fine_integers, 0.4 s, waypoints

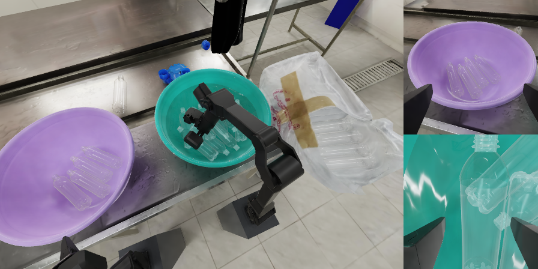R 346 -110 120, 8 39 -92, 62 -74 -26, 63. L 90 260 374, 85 28 -44, 31 -95 -1, 86. Camera 49 -19 716, 44 -17 -88, -36 -93 0
34558,-10974,11994,-26189,-8980,-2919,6346,9042,26036,37358,-24935,-3895,-15615,8600

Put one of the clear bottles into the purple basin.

34922,-10338,9787,-26211,-8980,-2898,5784,9031,26032,37379,-24926,-3874,-15617,8600
